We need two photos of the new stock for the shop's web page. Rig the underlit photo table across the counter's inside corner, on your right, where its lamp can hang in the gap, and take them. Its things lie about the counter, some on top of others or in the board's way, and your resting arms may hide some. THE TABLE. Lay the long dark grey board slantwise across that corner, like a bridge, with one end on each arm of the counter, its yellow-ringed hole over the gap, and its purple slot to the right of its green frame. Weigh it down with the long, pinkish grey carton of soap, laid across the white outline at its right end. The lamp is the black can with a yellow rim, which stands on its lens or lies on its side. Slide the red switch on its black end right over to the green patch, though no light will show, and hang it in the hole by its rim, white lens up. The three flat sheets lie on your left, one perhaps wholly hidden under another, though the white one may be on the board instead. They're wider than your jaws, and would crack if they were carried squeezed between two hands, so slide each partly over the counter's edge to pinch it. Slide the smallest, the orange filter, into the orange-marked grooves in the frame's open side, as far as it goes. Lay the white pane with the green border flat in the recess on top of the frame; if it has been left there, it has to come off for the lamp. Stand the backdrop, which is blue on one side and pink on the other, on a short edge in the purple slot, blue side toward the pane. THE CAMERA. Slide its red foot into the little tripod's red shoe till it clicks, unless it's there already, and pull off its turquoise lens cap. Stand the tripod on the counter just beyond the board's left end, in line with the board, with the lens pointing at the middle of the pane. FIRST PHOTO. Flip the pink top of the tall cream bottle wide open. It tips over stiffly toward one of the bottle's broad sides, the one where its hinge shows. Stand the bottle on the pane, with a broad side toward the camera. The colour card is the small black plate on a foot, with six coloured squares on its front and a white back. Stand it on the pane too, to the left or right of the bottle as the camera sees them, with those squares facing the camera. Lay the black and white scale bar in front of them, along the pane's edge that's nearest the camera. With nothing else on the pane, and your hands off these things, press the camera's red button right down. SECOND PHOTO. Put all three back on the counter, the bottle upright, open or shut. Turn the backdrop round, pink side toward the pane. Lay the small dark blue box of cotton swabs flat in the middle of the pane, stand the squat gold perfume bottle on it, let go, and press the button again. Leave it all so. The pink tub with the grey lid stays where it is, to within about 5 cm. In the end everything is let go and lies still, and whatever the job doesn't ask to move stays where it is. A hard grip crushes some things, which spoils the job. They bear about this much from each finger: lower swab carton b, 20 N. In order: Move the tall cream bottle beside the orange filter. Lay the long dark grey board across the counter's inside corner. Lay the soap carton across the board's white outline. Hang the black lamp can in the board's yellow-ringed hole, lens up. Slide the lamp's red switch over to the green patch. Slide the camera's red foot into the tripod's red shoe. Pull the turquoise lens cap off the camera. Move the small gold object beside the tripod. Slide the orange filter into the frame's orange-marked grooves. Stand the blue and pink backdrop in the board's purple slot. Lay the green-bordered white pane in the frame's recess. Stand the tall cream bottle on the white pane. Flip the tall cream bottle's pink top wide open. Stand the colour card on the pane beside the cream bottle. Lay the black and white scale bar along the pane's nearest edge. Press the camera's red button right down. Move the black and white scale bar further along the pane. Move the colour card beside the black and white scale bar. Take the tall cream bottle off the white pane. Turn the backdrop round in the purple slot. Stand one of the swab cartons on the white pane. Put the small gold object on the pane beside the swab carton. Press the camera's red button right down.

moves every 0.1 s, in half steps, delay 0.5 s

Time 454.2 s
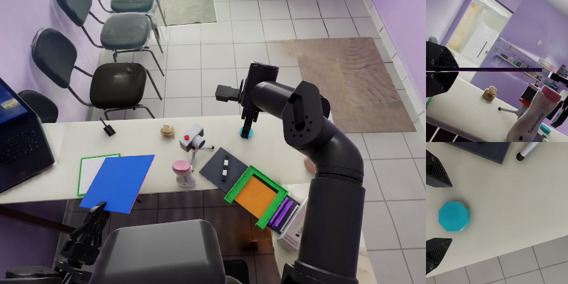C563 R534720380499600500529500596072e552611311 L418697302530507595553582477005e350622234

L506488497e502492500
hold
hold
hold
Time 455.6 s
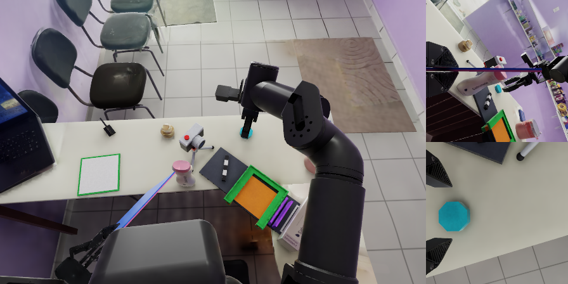C563 R534720380499600500529500596072e552611311 L437683282556530578568537437005e353599240

hold
hold
hold
L502504502e500502500
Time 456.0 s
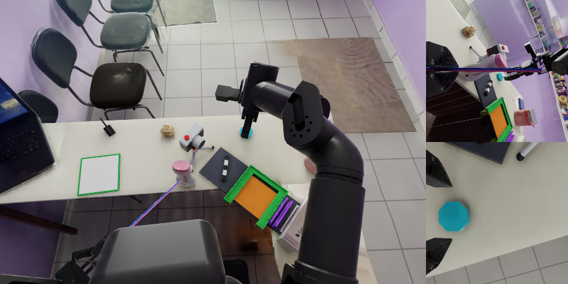C563 R534720380499600500529500596072e552611311 L439684279558534574567531433005e353597242

L507514509496504500495e498506500
L516526521492510499495e498510500
L523530532490512497495e496516502
L530526544490514495495e496518502
L536520549487516493495e496520502
L537508555487516491495e496520502
L539494559489516487495e496520502
L539480559491514485495e496522502
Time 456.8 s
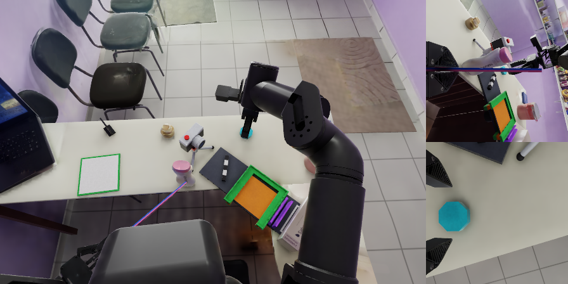C563 R534720380499600500529500596072e552611311 L441688281562538569564526428005e353598243

L535470553492514483495e496518500
L530464544495512484495e496516500
L521466536499508486495e498512500
L514476523501506492495e498508502
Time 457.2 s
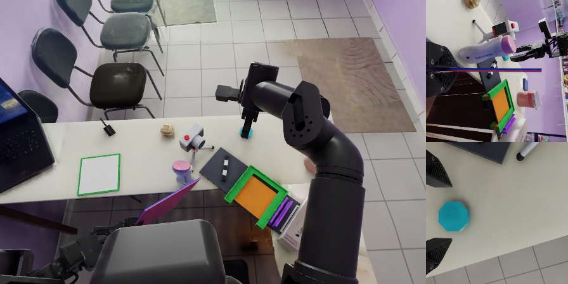C563 R534720380499600500529500596072e552611311 L449692290572542556556513418005e352602243

L505490512e500504500
hold
hold
hold
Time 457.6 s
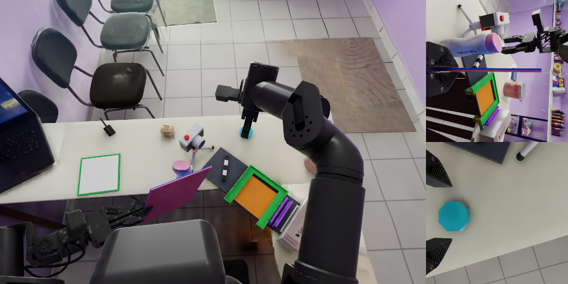C563 R534720380499600500529500596072e552611311 L455687299581537546549501413005e352604244

hold
hold
hold
hold
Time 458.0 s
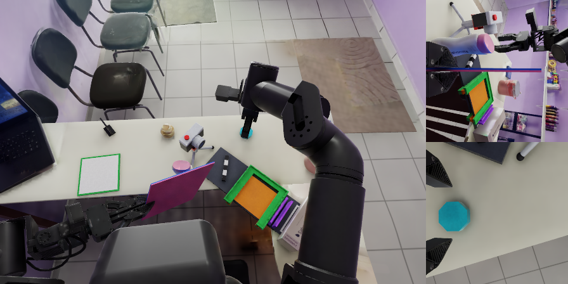C563 R534720380499600500529500596072e553610311 L457685301583535544547500412005e352605244

R494498495498498504500e506498499
R478486476493494517500e530488493
R456462452487486535500e561476483
R436430433484478550500e586468469
R423394418487472557500e601466455
R416358405491464565500e609466441
R423330392498456568500e610472428
R442318384505452564500e604480421
R462324383511452555500e590488420
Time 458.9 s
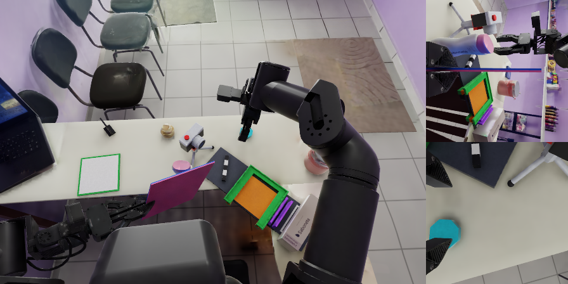C563 R527715372482598492520512597072e561608308 L457685301583535545547500412005e352605244

R479348391516458545500e572496426
R495386412517468533500e555500439
R499430446512480519500e531502463
R500472480504492506500e511502487
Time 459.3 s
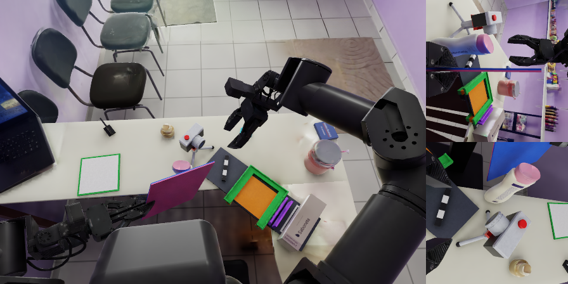C563 R511686350445580475484520597072e582602296 L457685301583535545547500412005e352605244

R499494494
hold
hold
hold
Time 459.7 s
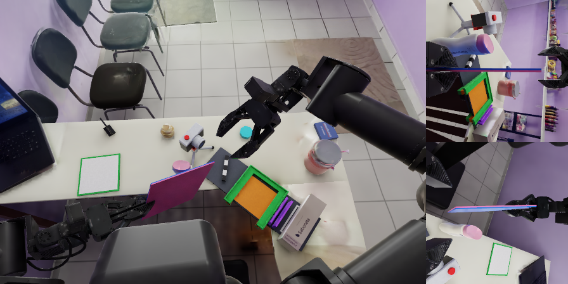C563 R507659330432564464455502589072e596601283 L457685301583535545547500412005e352605244

R487512493500498500460
R479522488500498500460
R477524486500498500460
R479518488500500500478
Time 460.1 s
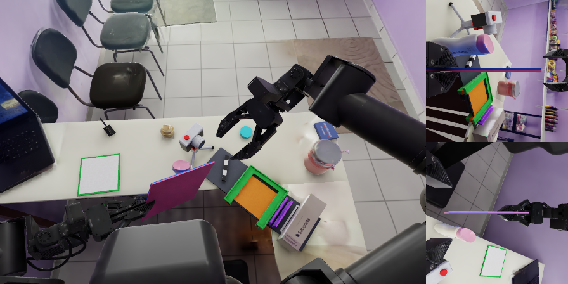C563 R507656328432564464453500588072e597601281 L457685301583535545547500412005e352605244

R483516487498500500490
R487514489
R491514493
R492512495
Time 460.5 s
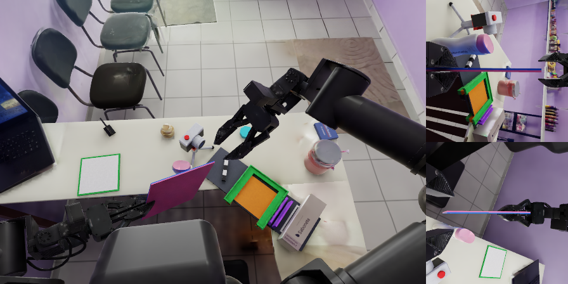C563 R505659327432564464452500588041e597602282 L457685301583535545547500412005e352605244

R492510495
R491510493
R491510493
R494508495
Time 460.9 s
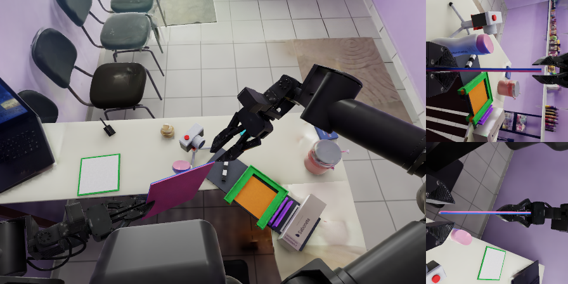C563 R502661325432564463453500588025e597602282 L457685301583535545547500412005e352605244

R498506498
R498504500
hold
hold
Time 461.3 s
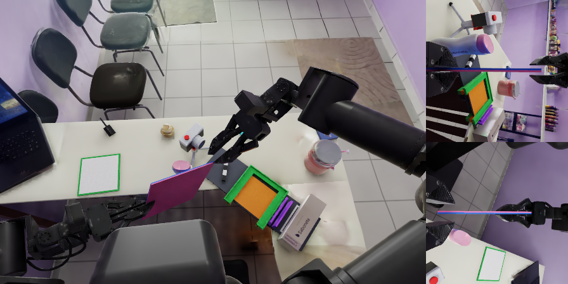C563 R500663324432563463453500588025e596602283 L457685301583535545547500412005e352605244

hold
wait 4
R483522489
R464544479500500502500
R466544473
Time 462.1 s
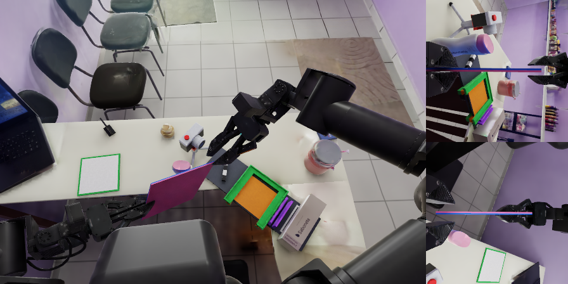C563 R500664324432564463452500588025e596603284 L457685301583535545547500412005e352605244

R470536476
R472532480498498502500
R476528480
R481524484
R487514487
R489510489
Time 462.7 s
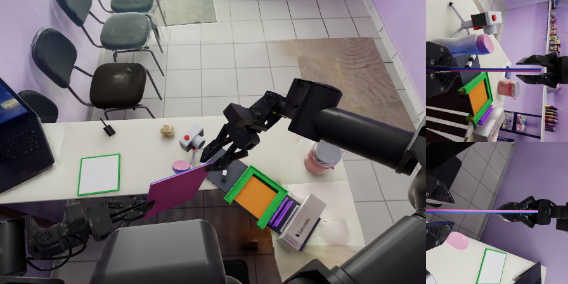C563 R494671322431563464453500588025e595604286 L457685301583535545547500412005e352605244

R489508491
R489508491
R491508491
R491508491
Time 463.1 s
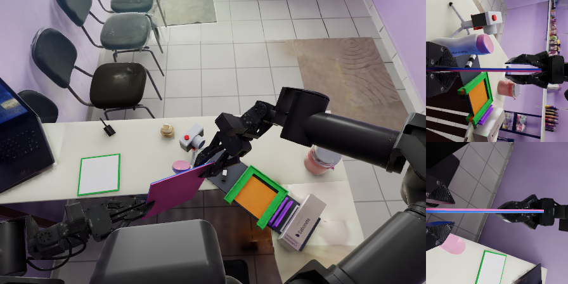C563 R489676319431562463453500588025e593606288 L457685301583535545547500412005e352605244

R491508491
R491508493
R496506494
R498502496500500500475
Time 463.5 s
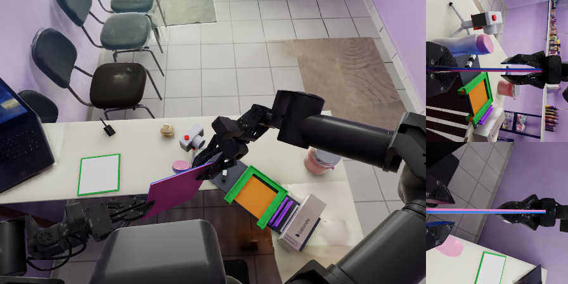C563 R487678318431562463453500588025e592606289 L457685301583535545547500412005e352605244

R500500496500500500475
R500500496500500500484
hold
hold
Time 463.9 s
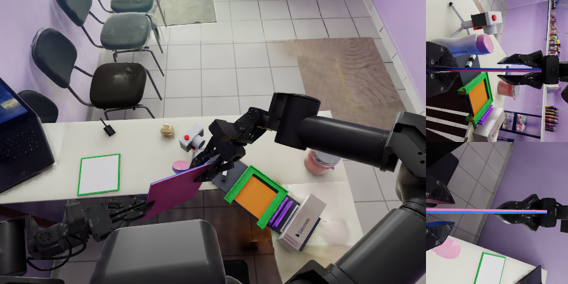C563 R486679317431562463453500588025e591607290 L457685301583535545547500412005e352605244

hold
hold
hold
hold
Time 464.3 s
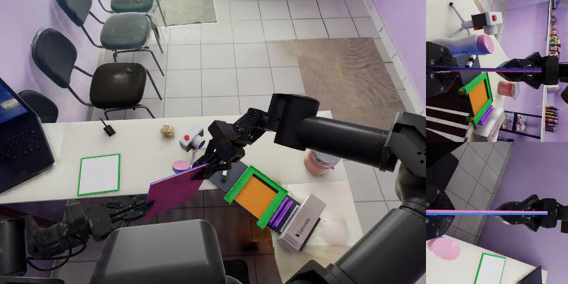C563 R486679317431562463453500588005e591607290 L457685301583535545548500412005e352605244

hold
L500500500500500500522
L500500500500500500522
L500500500500500500518
L500500500500500500507
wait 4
L492498495
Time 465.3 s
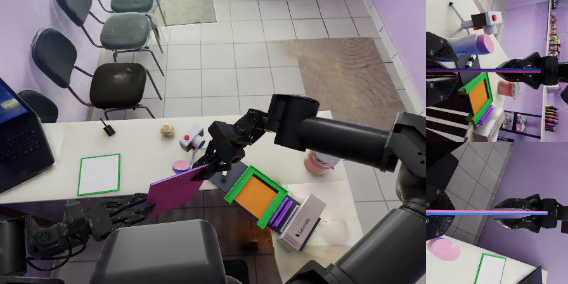C563 R486679316431562463453500588005e591607290 L457685301583535544547500412024e352605244

L485494491
L479498490
L479500492
L479502494
L481500494
L486500495
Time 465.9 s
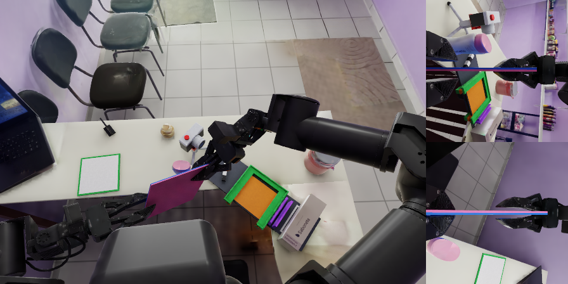C563 R486679316431562463453500588005e591607290 L456684300583533544547500412025e352604244

L486502495
L486502495
L488502495
L488500495
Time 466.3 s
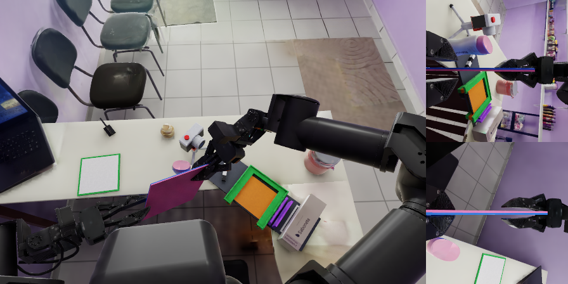C563 R486679316431562463453500588005e591607290 L453683298583533544547500412025e353600245

L488500497
L488502497
L490502497
L490502497
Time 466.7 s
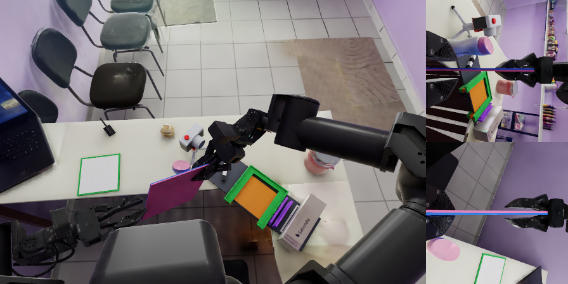C563 R486679316431562463453500588005e591607290 L451682297583534544547500412025e354598245

L490502497
L490502497
L490500497
L490500497
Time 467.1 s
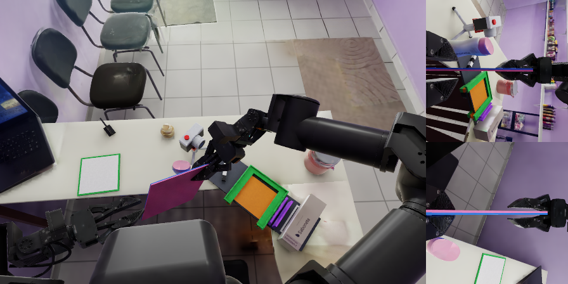C563 R486679316431562463453500588005e591607290 L450681297583534545547500412025e354596245

L490502497
L492502497
L492502497
L494502499
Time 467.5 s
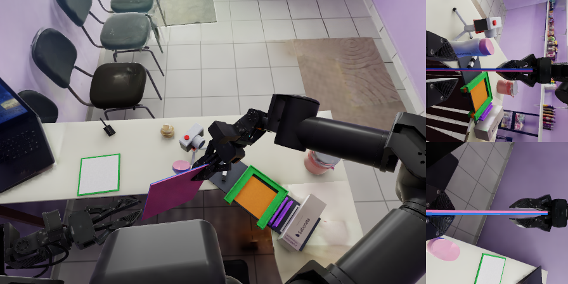C563 R486679316431562463453500588005e591607290 L448681296583534545548500412025e355595245

L494502499
L496502498
L496504500
L496504500
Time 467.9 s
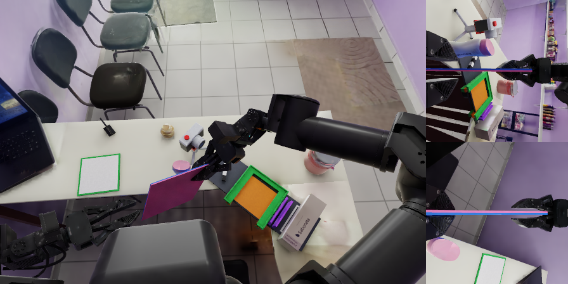C563 R486679316431562463453500588005e591607290 L447680295583534545548500412025e355594245

L498504500
hold
hold
hold
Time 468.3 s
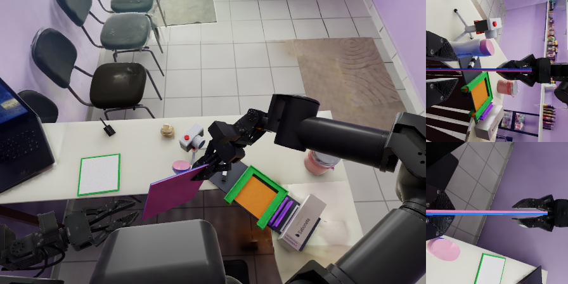C563 R486679316431562463453500588005e591606289 L447680295583534545547500412025e355593245

hold
R510496497498496500496e502496498
R535484485498490496496e505480490
R566468474495484492496e510458477
R594450468495478492496e515444467
R612440468495476490496e516440456
R618436470497478490496e518442450
R608438473499482492496e518450450
R588450476499486494496e514464457
R553468487500492498496e510478471
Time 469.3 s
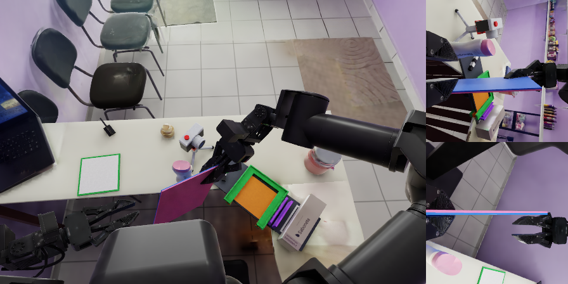C563 R495675311438563454443504582005e593601287 L447681295583534545547500412025e355593245

R520486496e505492488
R504496500
hold
hold
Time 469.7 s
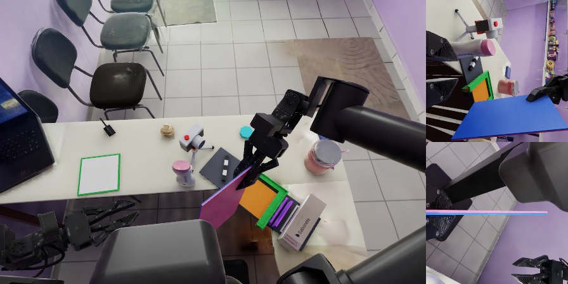C563 R518663304451565442431511571005e596591278 L447681295583534545547500412025e355593245

hold
R527500506506500497496e509500487
R588502521522496494496e527504458
R653504531537492489496e544514428
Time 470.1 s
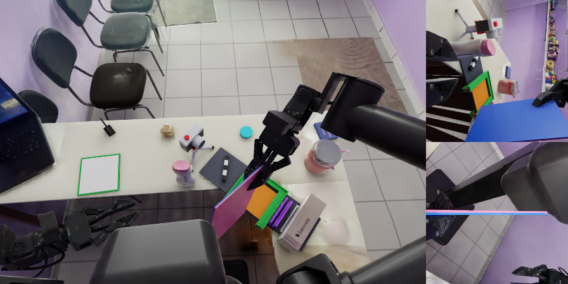C563 R523660303452565441429511570005e597589274 L447681295583534545547500412025e355593245

R683510527541490484496e551526415
R666516514535490483496e542534426
R607514505523494488496e526528452
R540502503510498497496e510514479
R508498503
hold
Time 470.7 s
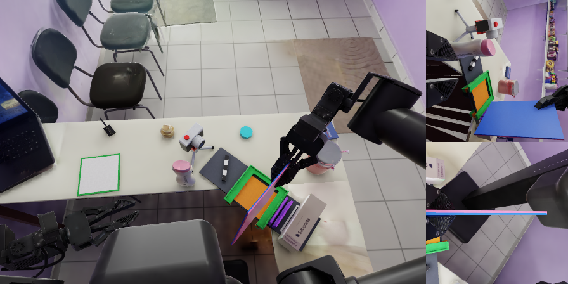C563 R545661306461578451425504566005e602591266 L447681295583534545547500412025e355593245

hold
hold
hold
R498504500
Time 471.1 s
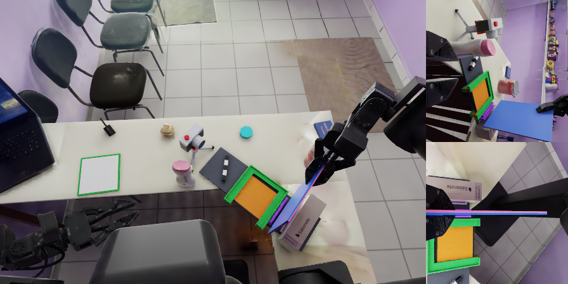C563 R564664307468586460423501563005e608595257 L447681295583534545547500412025e355593245

R498508502
R500512502e487476513
R500512502e483470515
R506512499
R504508498
R502504498
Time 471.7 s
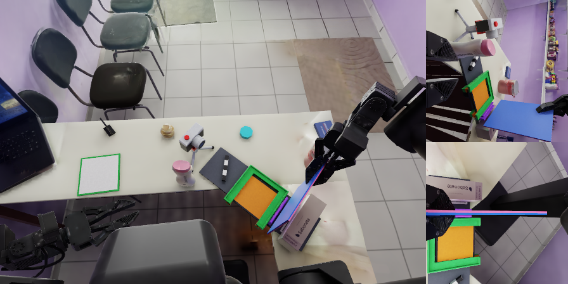C563 R564664307468586460423500563005e607595258 L447681295583534545547500412025e355593245

Re495492506
Re495492506
hold
hold
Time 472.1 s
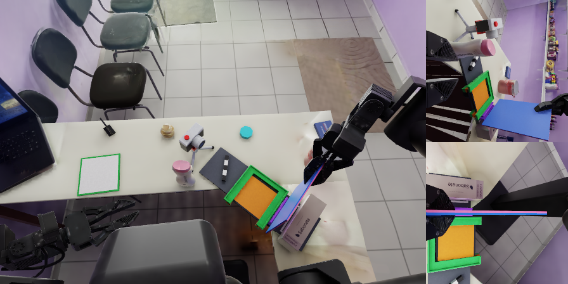C563 R564666308468586461422500563005e606592260 L447681295583534545547500412025e355593245

hold
R500502502498500500496
R500504502
R500506500
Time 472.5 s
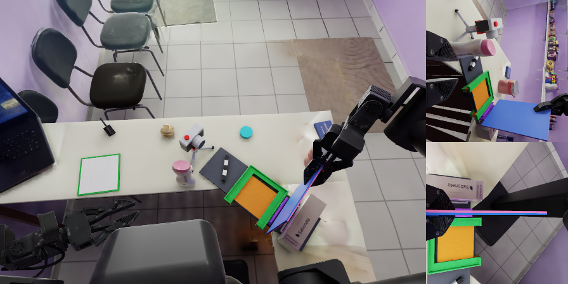C563 R564666307468586460422500563005e605591260 L447681295583534545547500412025e355593245

R500506500e487480511
R500508500e485478513
R504512498
R502516498
R502516500
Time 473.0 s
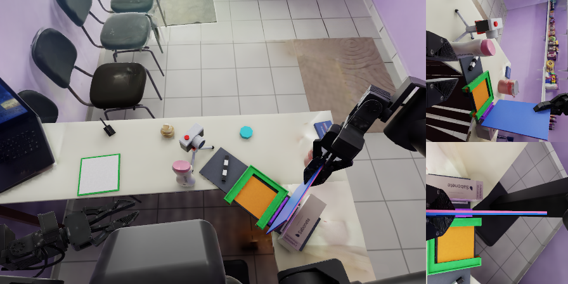C563 R564667308468586460423501563005e605591261 L447681295583534545547500412025e355593245

R500516500
R498518500e493496513
R498526500e495500514
R502530498
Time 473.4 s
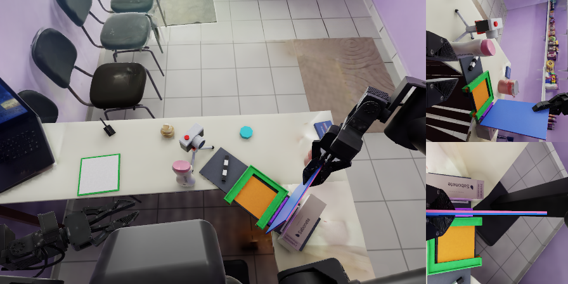C563 R564668308468586460423501563005e603589262 L447681295583534545547500412025e355593245

R500524498
R502516496500500504496
R504512496503500506496
R506512496503500506496
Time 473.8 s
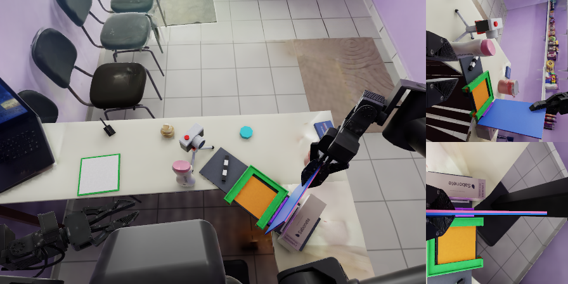C563 R564672308468586460423500563005e603589264 L447681295583534545547500412025e355593245

R504506496
R504506496502502502496
R506506496504500504496
R505506494503500506496
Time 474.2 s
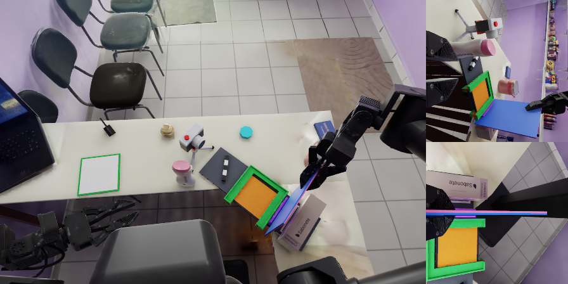C563 R564676307467586460422500563005e603591265 L447681295583534545547500412025e355593245

R503506494
R502504498
hold
hold
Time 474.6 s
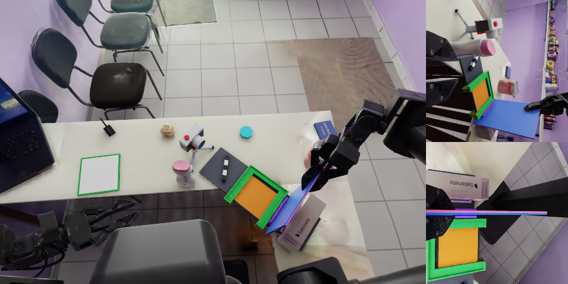C563 R565678307466586462423497563005e605593263 L447681295583534545547500412025e355593245

hold
R500500500502500502532
R500500500502500500532
R500500500500500500526
